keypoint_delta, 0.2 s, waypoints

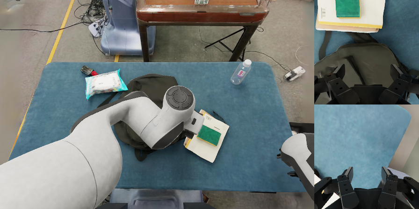R 470 680 47, 0 100 0, 36 0 -93, 55. L 61 696 206, 4 100 8, -46 9 -88, 85. Camera 855, -2 91 40, 100 2 0

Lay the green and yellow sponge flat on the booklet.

R500500500 L470481491499498501499502491
